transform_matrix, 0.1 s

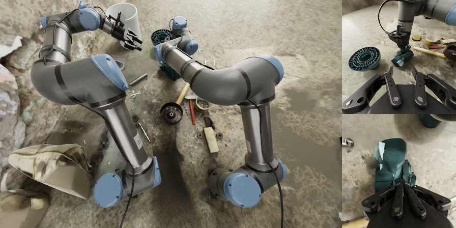R 777 -12 60, 5 6 -100, 74 -67 0, 1. L 785 209 218, 3 -77 -64, -100 -3 -1, 57. Camera 77 14 769, 40 0 -92, 0 -100 0
right matrix: 0.667 0.743 0.053 0.777 0.741 -0.669 0.058 -0.012 0.078 0.001 -0.997 0.060; gripper: 0.001
left matrix: 0.015 -1.000 0.027 0.785 -0.641 -0.030 -0.767 0.209 0.767 -0.005 -0.641 0.218; gripper: 0.057

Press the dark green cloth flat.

right matrix: 0.668 0.743 0.048 0.787 0.741 -0.670 0.055 -0.022 0.073 -0.001 -0.997 0.058; gripper: 0.000
left matrix: 0.016 -1.000 0.026 0.785 -0.642 -0.030 -0.766 0.209 0.767 -0.005 -0.642 0.219
